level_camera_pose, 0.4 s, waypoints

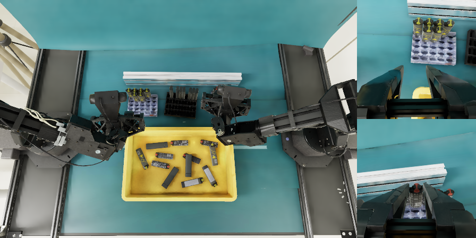R 170 677 314, 14 40 91, 99 0 -15, 19. L -174 665 219, -5 74 67, 100 0 7, 31. Camera 806, 1 96 29, 100 -1 0
R542669329514540591599500485019 L457666305495574567600500507031

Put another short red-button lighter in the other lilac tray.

R543670331514536592599500485006 L457666305495574567600500507032
